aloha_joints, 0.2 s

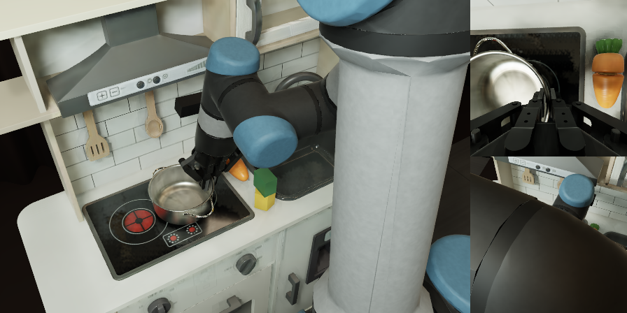R joints -187 -79 136 -155 -83 -7, 448 108 41, 17 10 -98, 1 -99 -10, 6. Camera -111 376 671, 64 -37 -68, -50 -86 0
[-3.269, -1.379, 2.372, -2.713, -1.446, -0.119, 0.07]

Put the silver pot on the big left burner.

[-3.267, -1.383, 2.369, -2.706, -1.445, -0.114, 0.00]
